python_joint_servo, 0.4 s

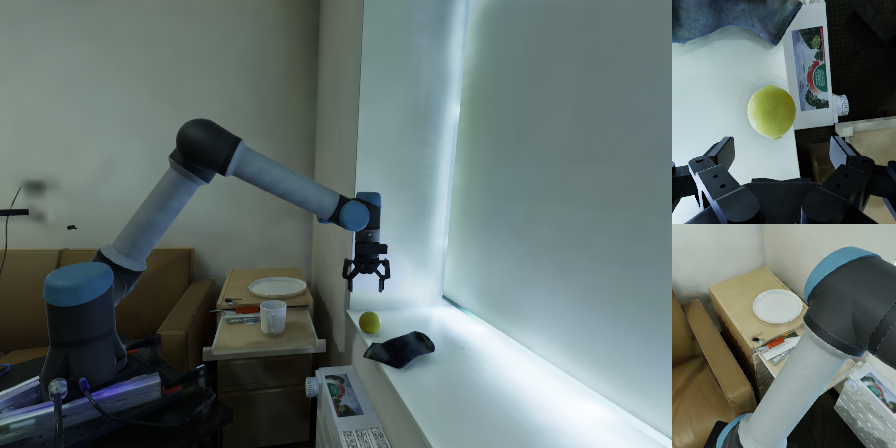R joints -217 -54 80 -115 -90 101, 640 -316 189, -1 0 -100, -67 75 0, 85. Camera -222 -850 523, 79 60 -13, 61 -79 2
arm.servo_j([-3.788, -0.947, 1.390, -2.008, -1.573, 1.767])
arm.gripper.move(0.085)

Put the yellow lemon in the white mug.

arm.servo_j([-3.801, -0.935, 1.367, -2.001, -1.569, 1.806])
